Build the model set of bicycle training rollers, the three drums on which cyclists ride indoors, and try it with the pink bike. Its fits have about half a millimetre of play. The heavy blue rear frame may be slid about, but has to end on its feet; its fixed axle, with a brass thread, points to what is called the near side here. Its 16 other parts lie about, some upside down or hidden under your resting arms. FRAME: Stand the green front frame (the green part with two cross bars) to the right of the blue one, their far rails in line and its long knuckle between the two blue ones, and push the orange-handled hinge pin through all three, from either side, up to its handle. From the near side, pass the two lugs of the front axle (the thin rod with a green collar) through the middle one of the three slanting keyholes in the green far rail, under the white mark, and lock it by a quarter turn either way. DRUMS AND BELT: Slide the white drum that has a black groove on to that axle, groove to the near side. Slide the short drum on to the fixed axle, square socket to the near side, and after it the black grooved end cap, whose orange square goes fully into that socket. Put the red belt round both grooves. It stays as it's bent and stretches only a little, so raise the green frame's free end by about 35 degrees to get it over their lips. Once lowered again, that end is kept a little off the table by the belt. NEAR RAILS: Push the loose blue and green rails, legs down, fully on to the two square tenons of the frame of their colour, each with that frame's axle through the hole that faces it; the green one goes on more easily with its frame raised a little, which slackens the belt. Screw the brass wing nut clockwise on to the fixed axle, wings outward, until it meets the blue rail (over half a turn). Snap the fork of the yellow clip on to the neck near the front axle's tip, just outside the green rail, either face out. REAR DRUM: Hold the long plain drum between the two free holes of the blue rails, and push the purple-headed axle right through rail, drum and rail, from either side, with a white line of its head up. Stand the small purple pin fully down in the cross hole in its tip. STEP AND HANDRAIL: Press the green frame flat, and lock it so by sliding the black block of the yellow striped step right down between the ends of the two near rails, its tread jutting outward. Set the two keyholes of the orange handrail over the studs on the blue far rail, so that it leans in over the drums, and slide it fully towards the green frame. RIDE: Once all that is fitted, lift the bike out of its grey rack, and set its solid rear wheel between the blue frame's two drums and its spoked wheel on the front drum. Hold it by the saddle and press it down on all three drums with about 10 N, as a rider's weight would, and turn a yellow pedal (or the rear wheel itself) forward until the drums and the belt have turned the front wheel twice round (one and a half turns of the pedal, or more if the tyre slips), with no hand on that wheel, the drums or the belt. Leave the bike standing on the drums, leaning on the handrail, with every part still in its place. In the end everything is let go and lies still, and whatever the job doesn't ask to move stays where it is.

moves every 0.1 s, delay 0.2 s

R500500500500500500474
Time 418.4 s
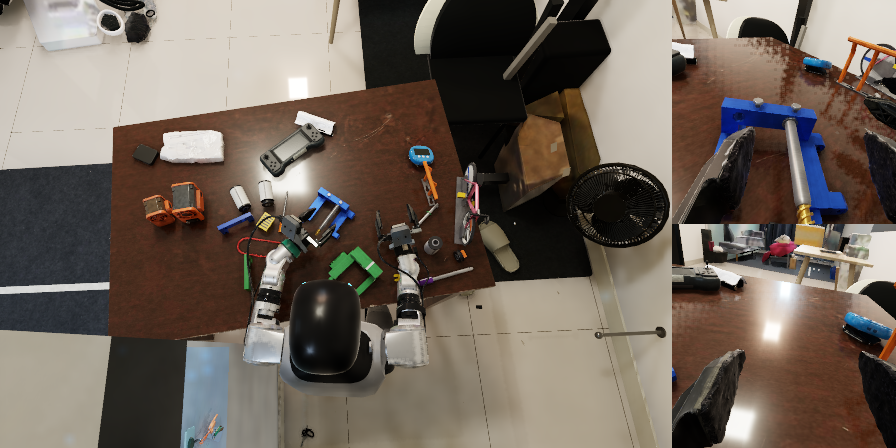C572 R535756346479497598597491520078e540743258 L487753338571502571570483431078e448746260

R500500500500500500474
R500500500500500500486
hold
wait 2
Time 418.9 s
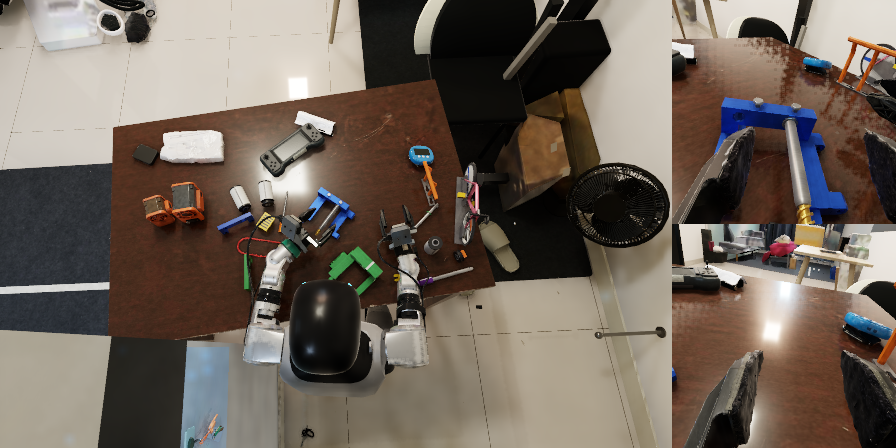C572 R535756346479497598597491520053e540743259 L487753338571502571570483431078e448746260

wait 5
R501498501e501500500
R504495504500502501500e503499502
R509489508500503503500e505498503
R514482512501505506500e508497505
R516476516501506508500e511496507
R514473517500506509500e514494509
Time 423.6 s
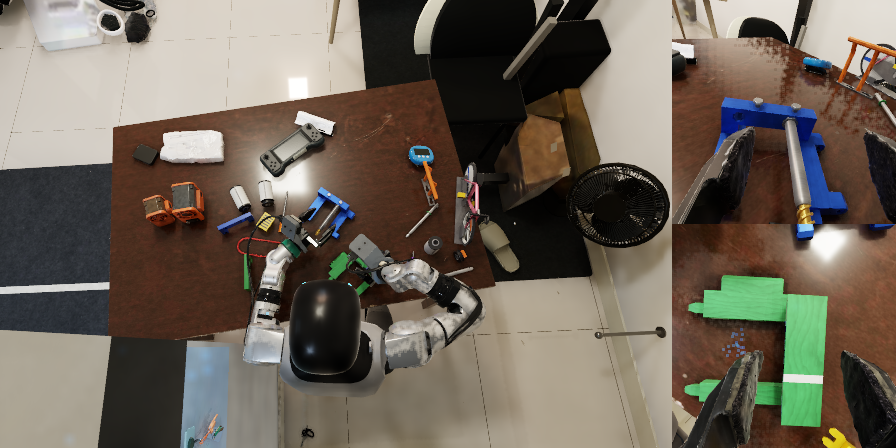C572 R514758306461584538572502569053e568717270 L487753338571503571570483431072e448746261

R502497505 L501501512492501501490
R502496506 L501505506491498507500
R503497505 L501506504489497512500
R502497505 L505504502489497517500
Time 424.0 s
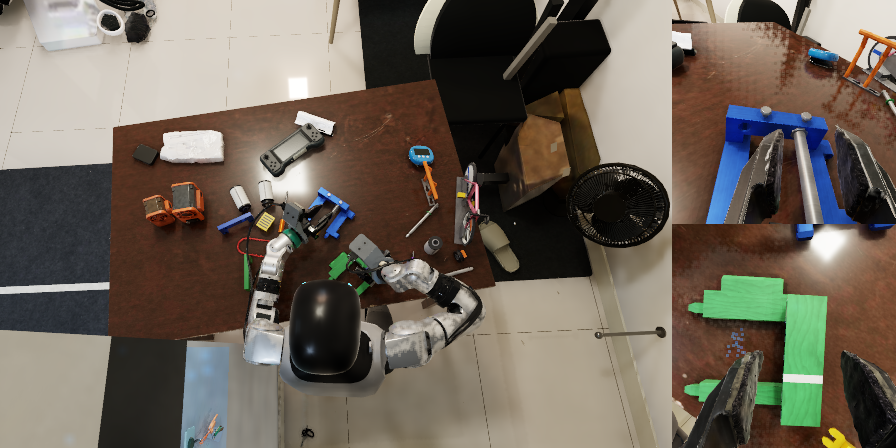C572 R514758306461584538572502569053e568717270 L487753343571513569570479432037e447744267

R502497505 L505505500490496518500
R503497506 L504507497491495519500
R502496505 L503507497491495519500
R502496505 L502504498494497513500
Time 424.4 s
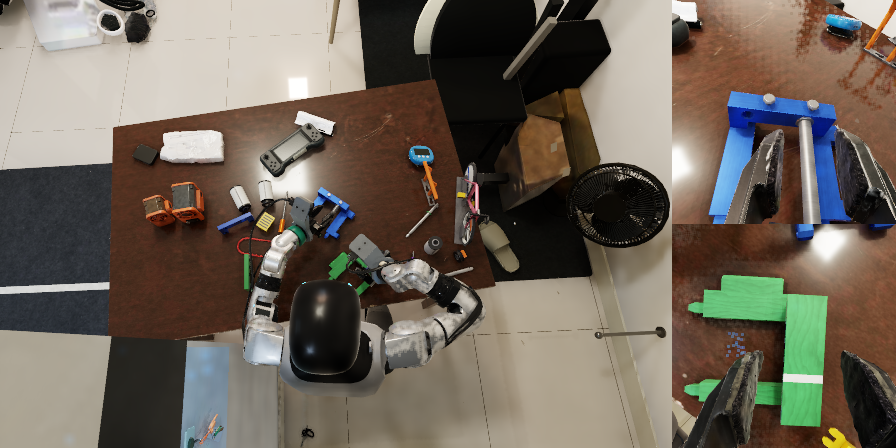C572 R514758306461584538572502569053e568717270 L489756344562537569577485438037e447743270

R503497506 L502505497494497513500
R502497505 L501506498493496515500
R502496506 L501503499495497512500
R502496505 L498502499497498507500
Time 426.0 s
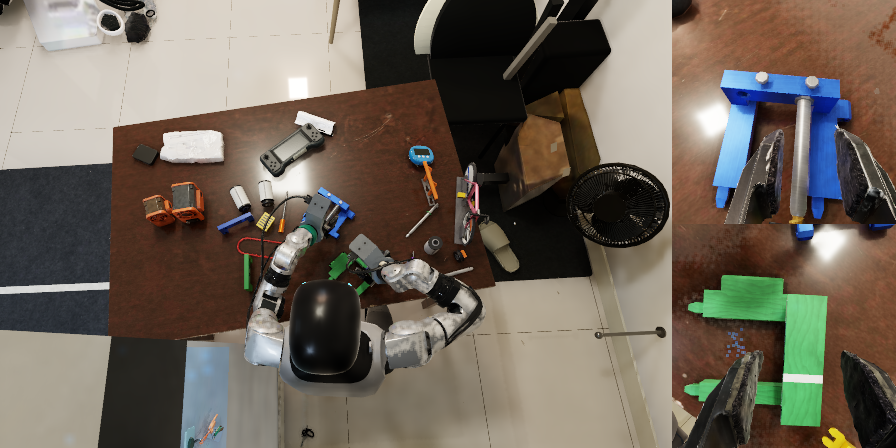C572 R514758306461584538572502569053e568717270 L491758342548557566582498442037e451741276

R503497506
R503496506
R502496506
R502496506
R503496506
R502496506
R502496506
R502496506
R502496506
R502496506
R502497505
R502497505
R502497505
R502497505
R503504504 L502505504
R504509504502500500500 L503510507
R504512504 L504512508
R503507504 L504508505
R501506505 L503506504501501501500
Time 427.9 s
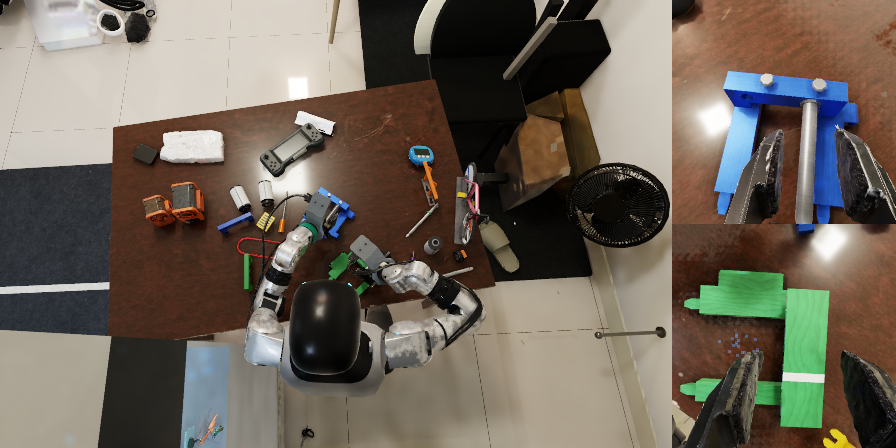C572 R514761306461584538572501570053e568718269 L491760344547558567582498444037e452741276

R500506505 L503506504
R501508505 L504507504
R501508504 L504507504
R501505504 L503505503
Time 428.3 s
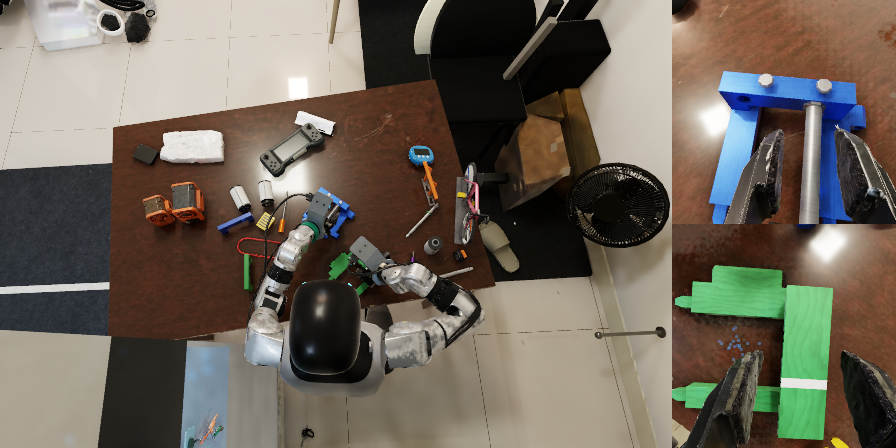C572 R514763306461584539572501570053e568720268 L491763346547558567582499443037e452741277

R500504504 L503504502
R501505504 L504504502
R501504504 L503503502
R502501503 L502501501
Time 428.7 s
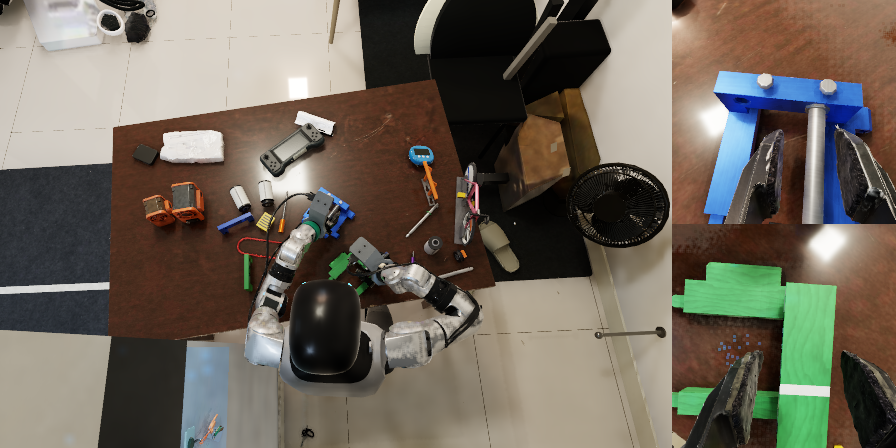C572 R514765307461584539572501570053e568721268 L492764347547558567582499443037e453740277

R501499503
R501499503
R501499503
R501499503
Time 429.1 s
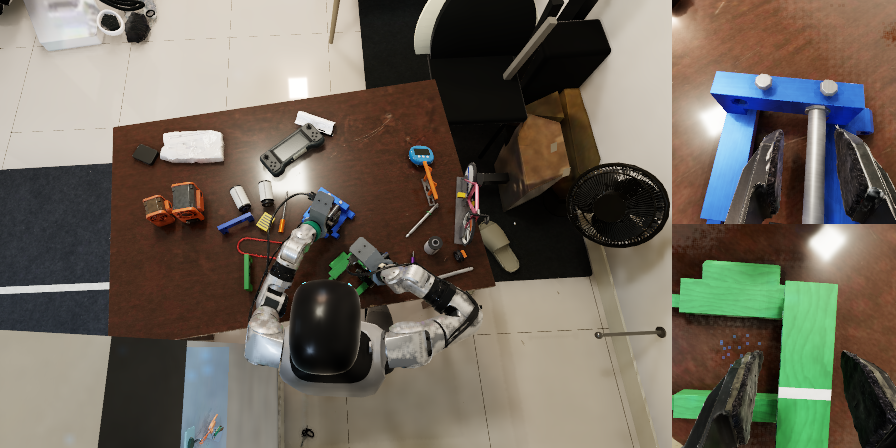C572 R514766307461584539572501570053e567721267 L492765347547558567582499443037e453740277

R501499503
R501499503
R501499503
R500499502
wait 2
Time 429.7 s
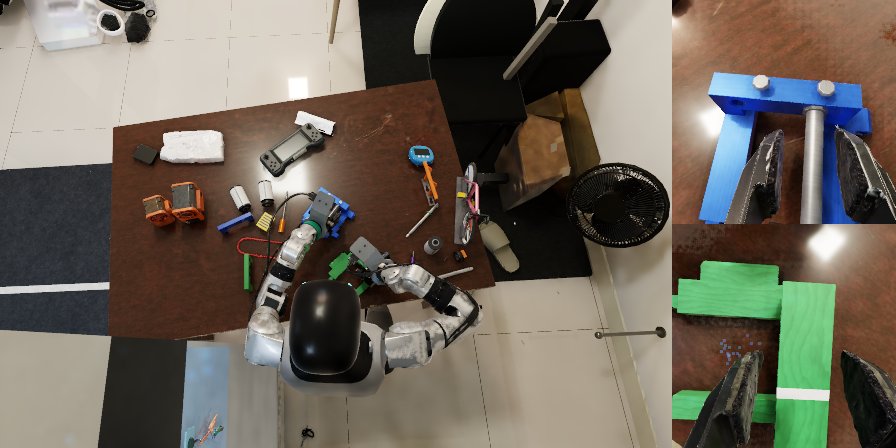C572 R514766307461584539572501569053e567721267 L493765347547558567582499443037e453740277

hold
R501499501501500500460 L500500500500500500464
R500499501500500500460 L500500500500500500464
R500499501501500500462 L500500500500500500478
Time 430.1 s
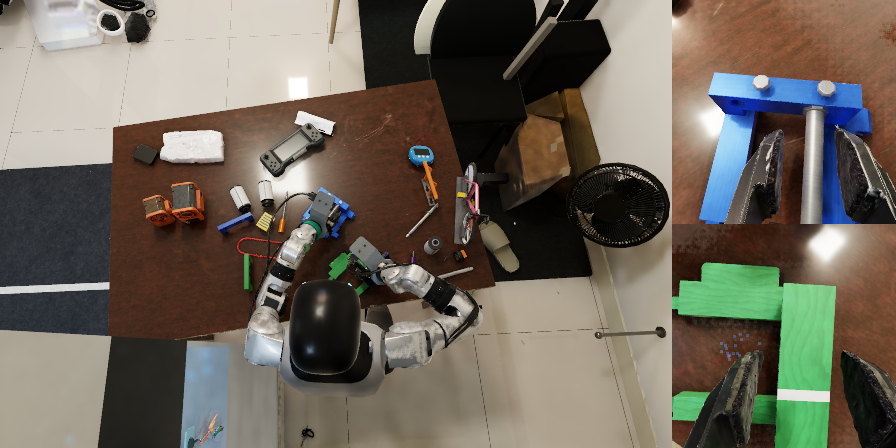C572 R514766307461583539572501569046e567721267 L493765347547558567582499443030e453740277

R501499501500500499471 L499500501500499501490
R500499501500500500471 L499500501500499501490
R500499500500500500471 L499500501500499501490
hold
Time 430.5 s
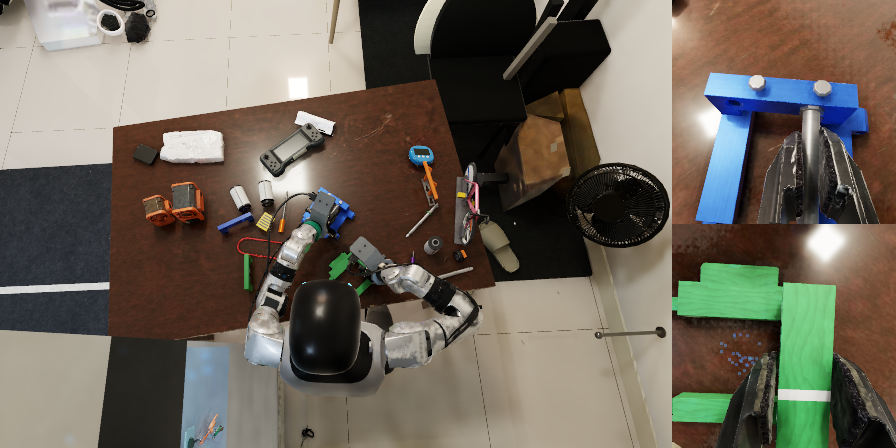C572 R514766307461583539572501569030e567721267 L493765346548558566582498442012e453740277

hold
hold
hold
hold
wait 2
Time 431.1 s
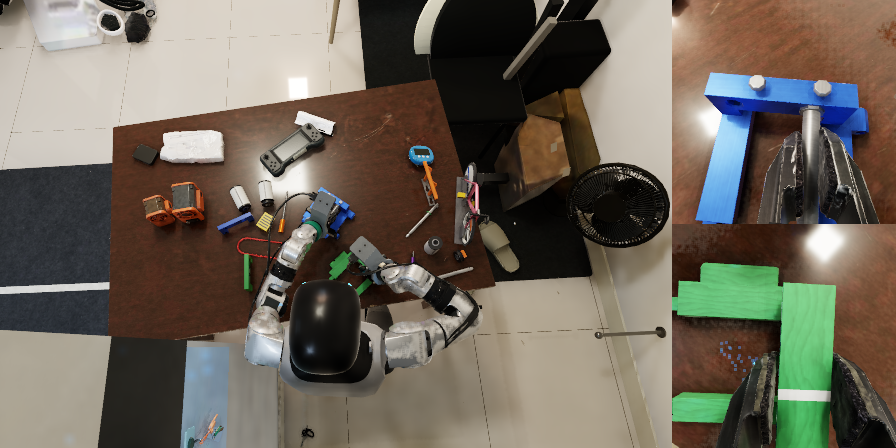C572 R514766307462583540572500569030e567721268 L493765347548558566582499442012e453740277

R500489502500499500490
R500479504
R501480518502496499490
R502487530504494499490
R504495533504495499490
R506499536504495498490
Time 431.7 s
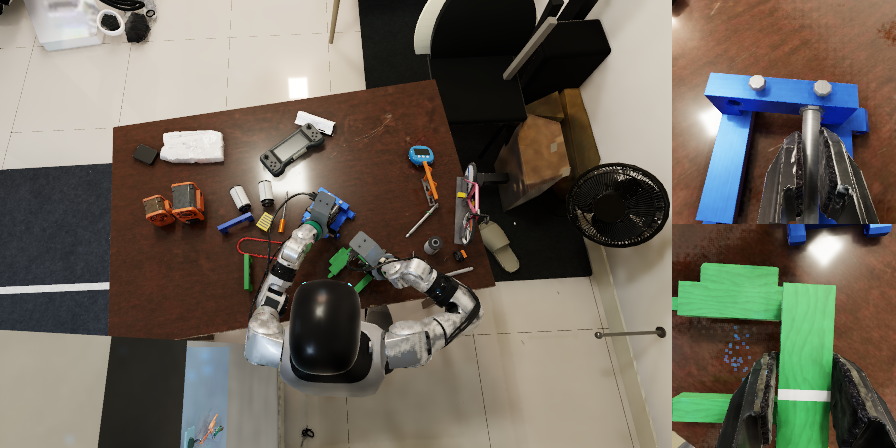C572 R514760311460583540570500572030e567718271 L493765347547558566582499442012e453740277

R505500539505494498490
R505499539505494498490
R506501539505493498490
R507500540504491499490
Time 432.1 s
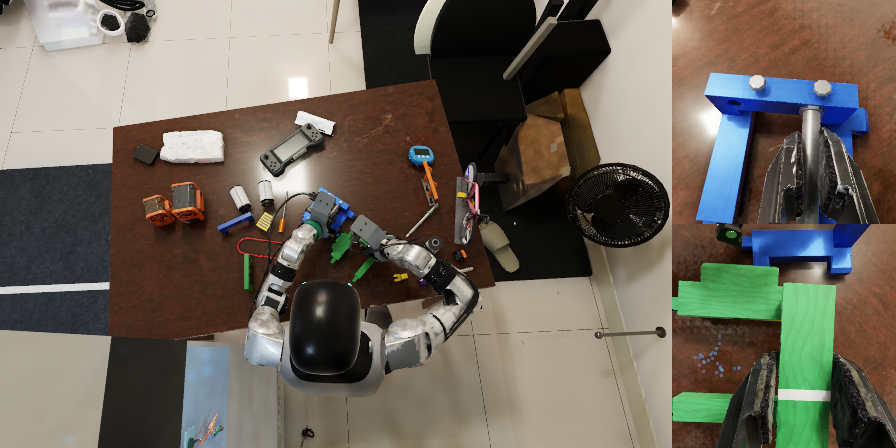C572 R515759323458581540564496577030e565715277 L493765347547558566582499442012e453740277

R507499535504492499490
R510500530502489498490
R511500525501487498490
R512500523501488498490
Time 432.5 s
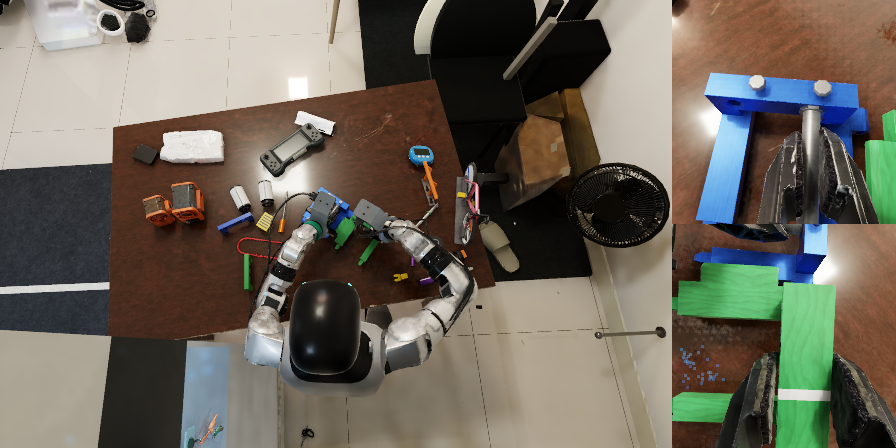C572 R517759335453580537555494583030e562712282 L493765347547558566582499442012e453740277

R514501513499488498490
R515500506498487498490
R514499503498488498490
R511499502498489498490
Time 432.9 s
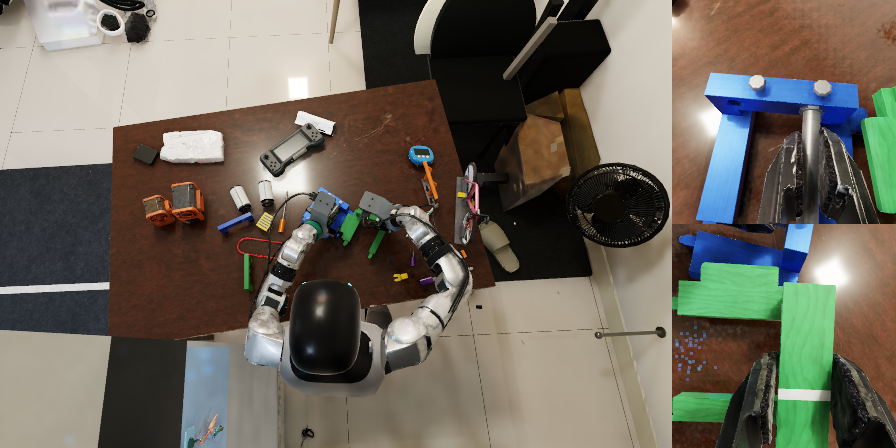C572 R521760340449581527541495591030e560710286 L493765347547558566582499442012e453740277

R509498501498491499490
R509498501498492499490
R510498501498492499490
R509498501498492498490
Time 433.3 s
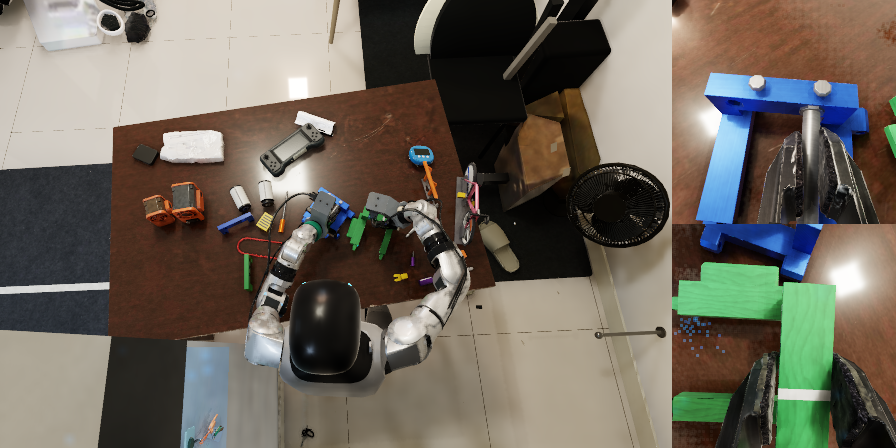C572 R524761339446582518531499595030e558710287 L493765347547558566582499442012e453740277

R507497503500495498490
R504497503
R502496503
R501496503
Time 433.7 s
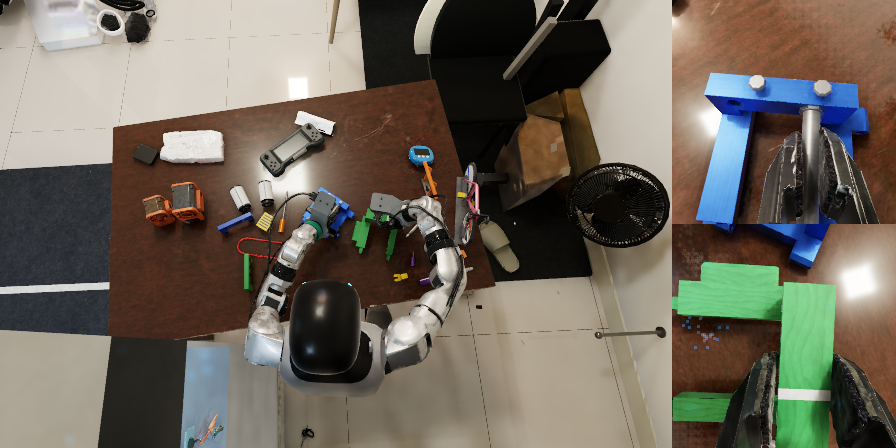C572 R526761338446583512524501597030e557710288 L493765347547558566582499442012e453740277

R501496503
R502496504
R502496504
R502497503
R501498502
